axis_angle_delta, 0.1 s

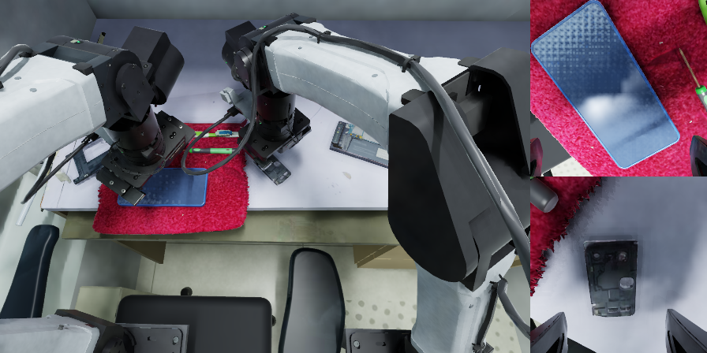R 328 -9 56, -2 0 -100, 68 -73 -1, 62. L 272 184 101, 8 14 -99, 85 -52 -1, 92. Camera 55 -3 569, 41 2 -91, 2 -100 -1

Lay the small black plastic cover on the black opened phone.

right position: 0.0 0.2 -0.1; rotation: -0.19 -0.94 0.29 0.8; gripper: 6.1
left position: 0.0 0.0 0.0
